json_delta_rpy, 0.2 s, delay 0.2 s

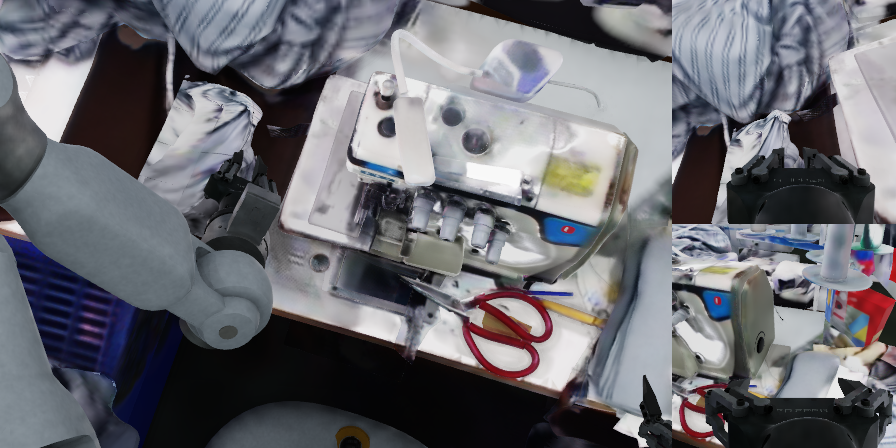R 309 -327 187, 80 25 -55, 29 -96 0, 102. L 434 253 90, 72 22 -66, -3 -94 -34, 23. Camera 120 33 1145, 24 8 -97, 30 -95 0

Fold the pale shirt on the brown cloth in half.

{"left": {"position": {"x": -17.5, "y": 12.1, "z": 24.2}, "rotation": {"roll": -6.1, "pitch": 0.1, "yaw": -0.3}, "grip": 0.36}}
